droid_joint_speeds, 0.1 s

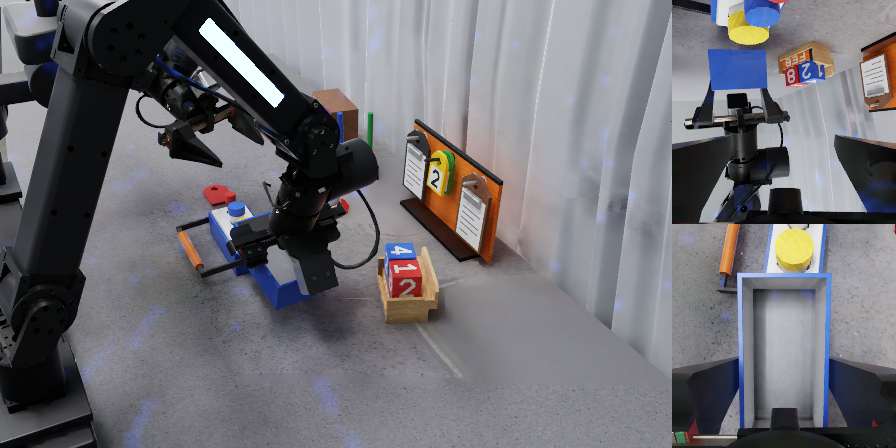R joints 9 113 65 -38 -28 96, 328 -117 79, -4 48 -88, 100 7 -1, 66. L joints -12 100 38 29 51 35, 342 40 173, 33 -87 -36, 94 32 9, 81. Camera 23 -833 611, 41 74 -53, 87 -49 0

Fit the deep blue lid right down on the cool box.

[-0.06, 0.36, 0.50, -0.38, -0.62, -0.44, 0.33, 0.00, 0.00, 0.00, 0.00, 0.00, 0.00, 0.01]
